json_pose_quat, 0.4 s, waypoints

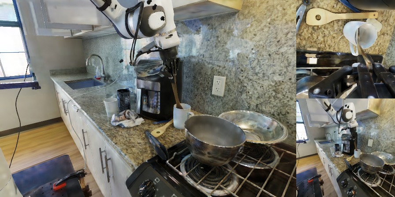R 647 47 286, 35 6 -93, 92 18 35, 8. Camera 138 -416 427, 58 75 -32, 78 -62 -1
{"arm": {"position": [0.647, 0.047, 0.286], "rotation": [0.117, 0.627, 0.758, 0.137], "gripper": 0.008}}

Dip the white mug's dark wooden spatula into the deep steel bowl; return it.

{"arm": {"position": [0.639, 0.047, 0.286], "rotation": [0.115, 0.626, 0.759, 0.139], "gripper": 0.000}}
